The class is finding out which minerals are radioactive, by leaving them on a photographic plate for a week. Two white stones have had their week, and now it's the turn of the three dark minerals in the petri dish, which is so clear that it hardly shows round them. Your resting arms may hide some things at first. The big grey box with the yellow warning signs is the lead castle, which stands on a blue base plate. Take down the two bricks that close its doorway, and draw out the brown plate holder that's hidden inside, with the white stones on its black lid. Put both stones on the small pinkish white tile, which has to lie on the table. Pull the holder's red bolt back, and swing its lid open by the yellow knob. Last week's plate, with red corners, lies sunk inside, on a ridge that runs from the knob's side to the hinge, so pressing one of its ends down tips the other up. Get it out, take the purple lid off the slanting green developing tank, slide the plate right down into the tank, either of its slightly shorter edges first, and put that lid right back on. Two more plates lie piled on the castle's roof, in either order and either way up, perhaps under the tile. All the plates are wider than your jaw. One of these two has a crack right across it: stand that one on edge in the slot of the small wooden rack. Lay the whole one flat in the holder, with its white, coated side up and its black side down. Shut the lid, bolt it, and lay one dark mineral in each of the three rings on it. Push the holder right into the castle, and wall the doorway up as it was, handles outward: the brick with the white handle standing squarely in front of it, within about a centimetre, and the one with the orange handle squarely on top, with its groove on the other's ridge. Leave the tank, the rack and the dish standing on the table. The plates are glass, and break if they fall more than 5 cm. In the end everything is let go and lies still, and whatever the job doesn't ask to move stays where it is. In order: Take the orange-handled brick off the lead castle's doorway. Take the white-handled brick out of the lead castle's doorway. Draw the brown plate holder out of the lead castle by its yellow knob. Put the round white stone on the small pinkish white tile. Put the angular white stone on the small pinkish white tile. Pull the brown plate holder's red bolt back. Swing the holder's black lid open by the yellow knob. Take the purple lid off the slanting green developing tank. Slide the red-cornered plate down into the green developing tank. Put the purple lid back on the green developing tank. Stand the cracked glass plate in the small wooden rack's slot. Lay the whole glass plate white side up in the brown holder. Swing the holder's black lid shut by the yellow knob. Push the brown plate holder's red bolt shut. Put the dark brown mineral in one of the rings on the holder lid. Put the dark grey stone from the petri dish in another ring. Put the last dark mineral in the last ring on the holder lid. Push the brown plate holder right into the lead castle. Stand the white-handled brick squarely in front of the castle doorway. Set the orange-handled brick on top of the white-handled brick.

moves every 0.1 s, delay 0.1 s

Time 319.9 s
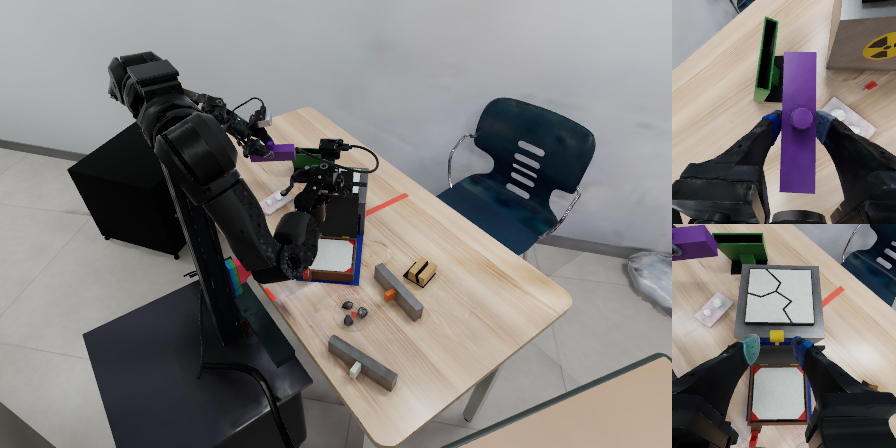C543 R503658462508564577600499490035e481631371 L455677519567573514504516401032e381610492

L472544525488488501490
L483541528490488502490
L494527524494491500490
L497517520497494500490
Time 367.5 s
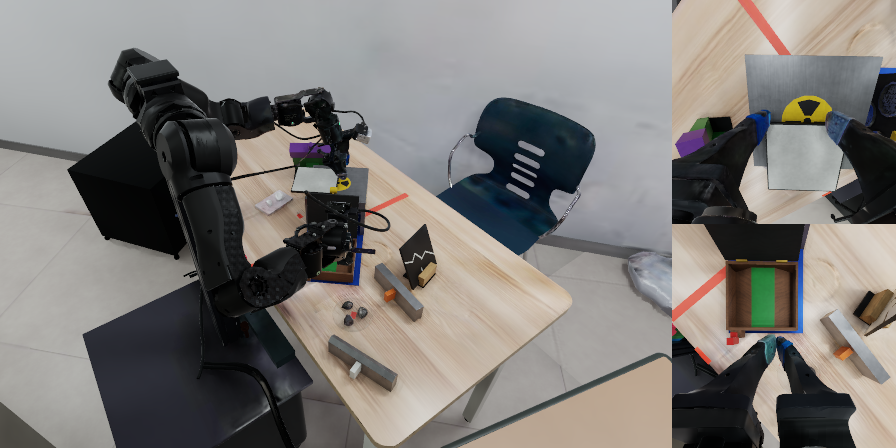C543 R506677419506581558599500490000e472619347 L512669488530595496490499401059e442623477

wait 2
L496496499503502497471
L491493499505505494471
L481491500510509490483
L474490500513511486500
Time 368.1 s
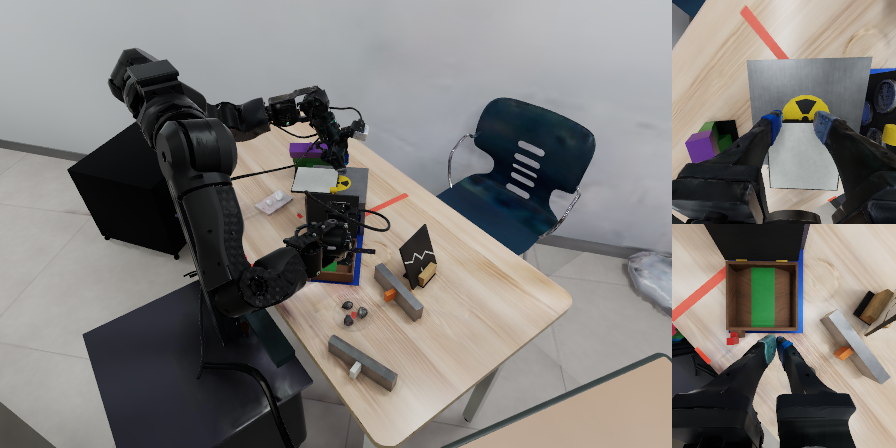C543 R506677419506581558599500490000e472619347 L509665488540592501484508402032e435626479

L469489497516515484500e442514516
L467489497517516484500e438506517
L465493499518516484500
L465496498518517484500
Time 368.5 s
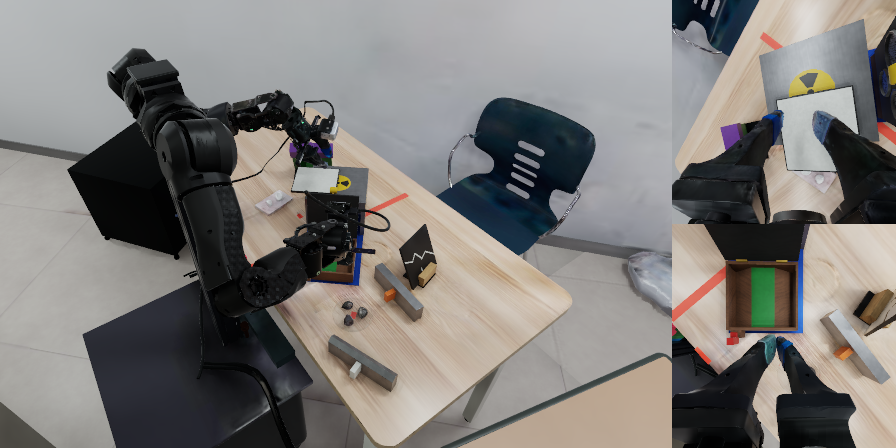C543 R506677419506581558599500490000e472619347 L500660489560580511472534410031e416630484

L463502497518517486500
L463504497517517486500
L465508498516516486500
L466510500517516486500
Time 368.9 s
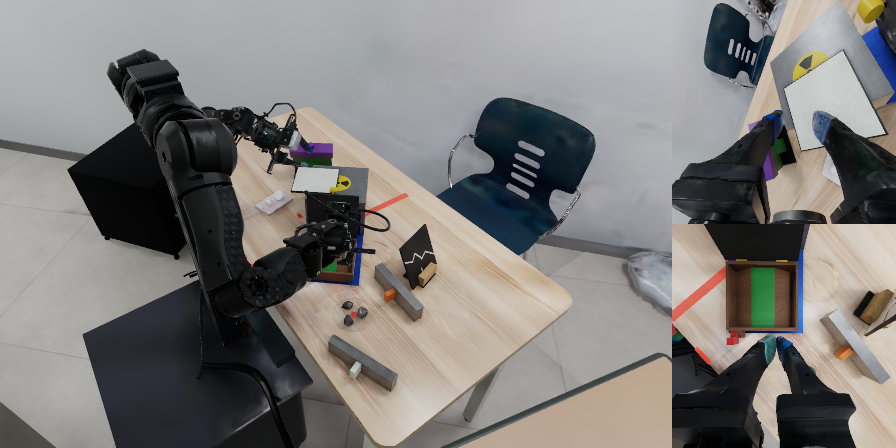C543 R506677419506581558599500490000e472619347 L487659489580558513465564432031e392625486

L468513499516516486500
L469517501516515487500
L474520502516514486500
L478520502516514485500
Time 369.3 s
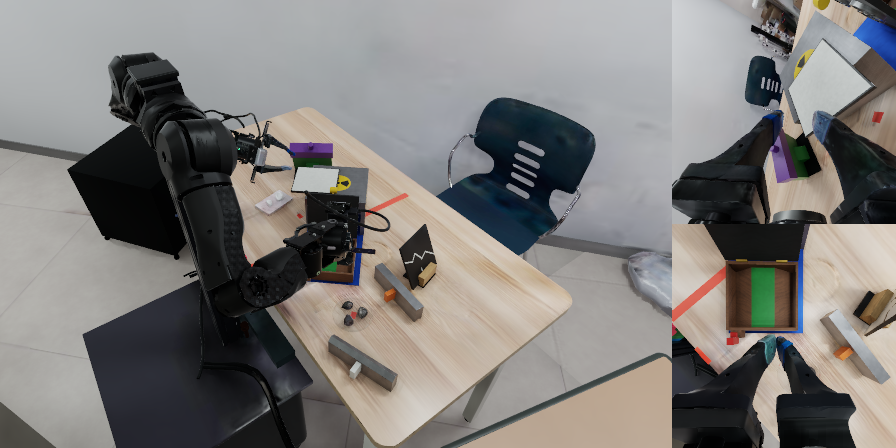C543 R506677419506581558599500490000e472619347 L476661489595530503473589463031e381618486

L484522502516514485500
L489523501516514485500
L497521503515512486500
L501520504515511487500e527533479
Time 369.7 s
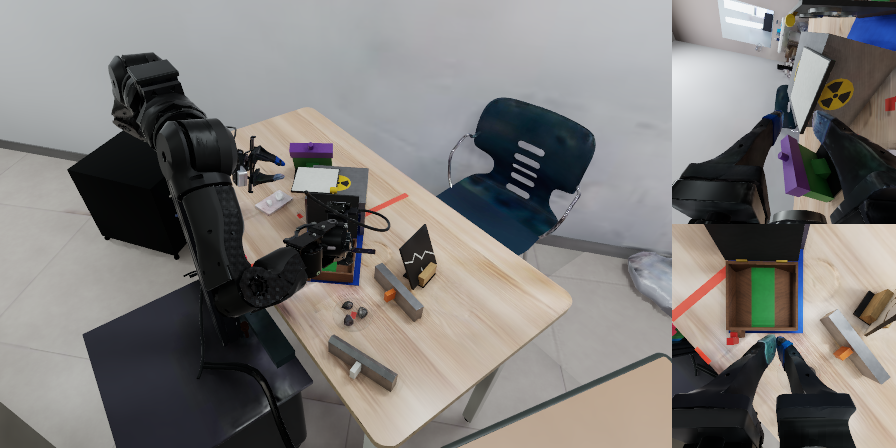C543 R506677419506581558599500490000e472619347 L472667488599510488488598485031e383623482

L504516503511508491500e525533471
L504512507506502494500
L502505506503500496500
L501502505
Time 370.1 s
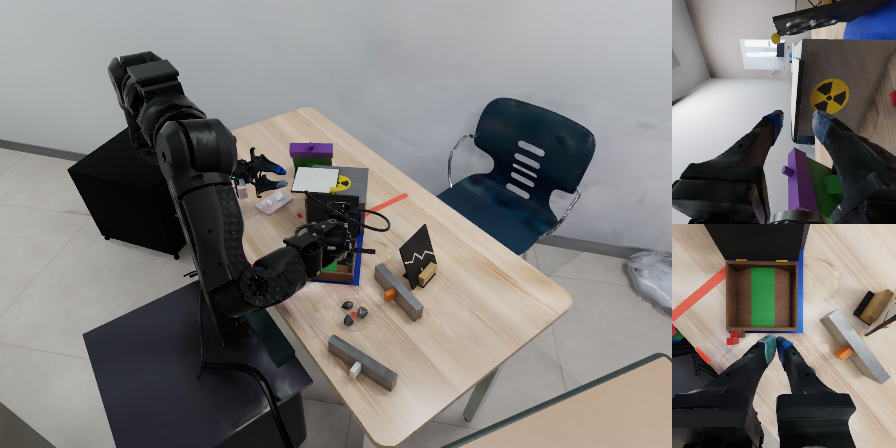C543 R506677419506581558599500490000e472619347 L473673487597500476500600500031e393634474

L499501501
hold
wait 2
L506501499
L512501498
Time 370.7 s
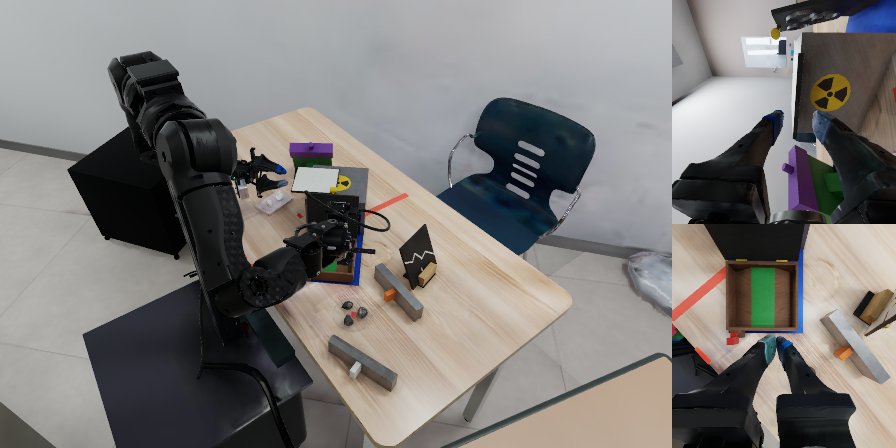C543 R506677419506581558599500490000e472619347 L473673488597500477501600500031e394635472

L518500497
L519500496
L517500495e512506492
L515501497e511506491
